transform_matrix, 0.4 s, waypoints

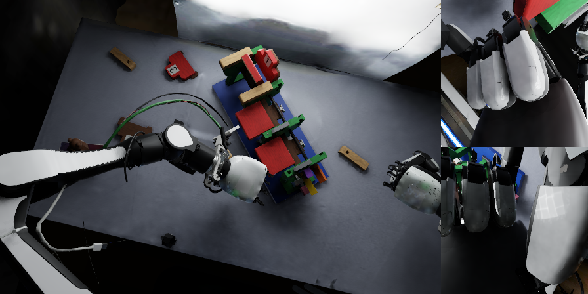R 446 -356 141, 32 -11 -94, -14 -99 7, 22, tips 44 98 70, 47 49 75, 26 78 11, 41 75 -2, 54 74 -18. L 306 36 84, -47 1 -88, -11 -99 5, 12, tips 40 -90 73, 39 -51 75, 23 -72 15, 36 -75 1, 52 -72 -12. Camera 174 47 985, 24 6 -97, 25 -97 0
right matrix: 0.936 -0.141 0.324 0.446 -0.109 -0.987 -0.115 -0.356 0.336 0.072 -0.939 0.141; gripper: 0.022; thumb: 0.044 0.098 0.070; index: 0.047 0.049 0.075; middle: 0.026 0.078 0.011; ring: 0.041 0.075 -0.002; little: 0.054 0.074 -0.018
left matrix: 0.879 -0.105 -0.466 0.306 -0.114 -0.993 0.009 0.036 -0.464 0.045 -0.885 0.084; gripper: 0.012; thumb: 0.040 -0.090 0.073; index: 0.039 -0.051 0.075; middle: 0.023 -0.072 0.015; ring: 0.036 -0.075 0.001; little: 0.052 -0.072 -0.012

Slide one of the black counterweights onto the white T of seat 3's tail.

right matrix: 0.935 -0.140 0.325 0.432 -0.108 -0.988 -0.114 -0.308 0.337 0.072 -0.939 0.151; gripper: 0.026; thumb: 0.044 0.097 0.070
left matrix: 0.897 0.031 -0.440 0.328 -0.026 -0.992 -0.123 0.012 -0.441 0.121 -0.889 0.131; gripper: 0.000
